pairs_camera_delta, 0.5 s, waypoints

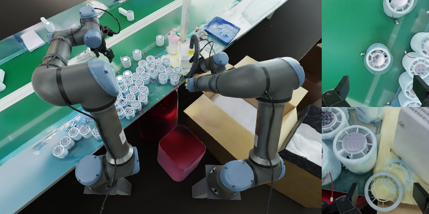R 182 -227 1251, -45 8 89, 61 -69 38, 77. L -338 -287 1129, 0 48 88, 89 40 -22, 87. Camera 1019, 0 -48 -88

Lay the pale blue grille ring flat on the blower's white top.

R: position x=-6 y=+4 z=+14 rotation rx=+0.1 ry=+0.0 rz=+0.0 grip=+1 | L: position x=+0 y=+0 z=+0 rotation rx=+0.0 ry=+0.0 rz=+0.1
